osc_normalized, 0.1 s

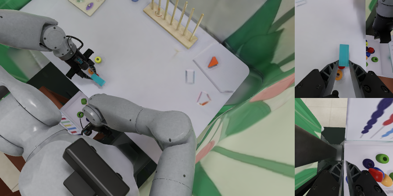R 23 165 -43, -34 -1 -94, -3 100 -1, 3. L 178 332 54, 6 -50 -86, -99 -14 1, 26. Camera 157 -17 958, 13 12 -98, 70 -71 0

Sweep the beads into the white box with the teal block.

[0.000, 0.000, 0.000, 0.000, 0.000, 0.000, 1.00, 0.095, 0.138, -0.001, 0.002, -0.001, 0.160, 0.51]
